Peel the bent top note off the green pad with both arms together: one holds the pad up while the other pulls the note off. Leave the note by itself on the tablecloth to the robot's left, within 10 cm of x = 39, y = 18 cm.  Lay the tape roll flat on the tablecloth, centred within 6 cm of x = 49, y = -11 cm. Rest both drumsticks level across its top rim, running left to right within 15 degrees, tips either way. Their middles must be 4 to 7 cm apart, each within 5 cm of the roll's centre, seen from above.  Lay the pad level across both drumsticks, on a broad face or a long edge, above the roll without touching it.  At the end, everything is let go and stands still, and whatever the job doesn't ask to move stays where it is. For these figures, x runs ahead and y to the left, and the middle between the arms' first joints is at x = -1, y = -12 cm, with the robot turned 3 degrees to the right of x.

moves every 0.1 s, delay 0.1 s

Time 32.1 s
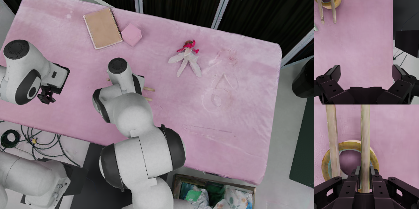C575 R467827348500600500477500403014e494689262 L406769332501600498471499404085e372684220

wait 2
R500500500500499500515
R500500500500499500515
R500499500500500500515
R500499500500500500507
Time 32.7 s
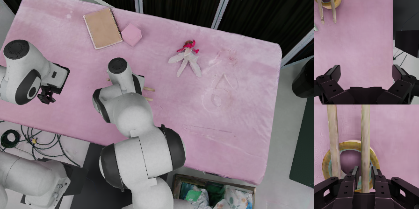C575 R467827348500600500477500403029e494689261 L406769332501600498471499404085e372684220

R500487500
R500476500
R496471509499497503500
R492476517499494506500
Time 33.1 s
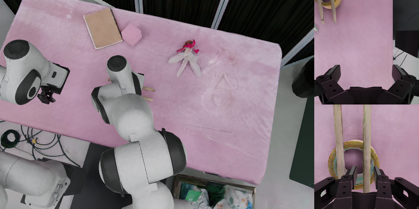C575 R467820349500600500478500402029e494687259 L406769332501600498471499404085e372684220

R491492528500492509500
R490502530500491509500
R488507531500491510500
R487505532500491510500
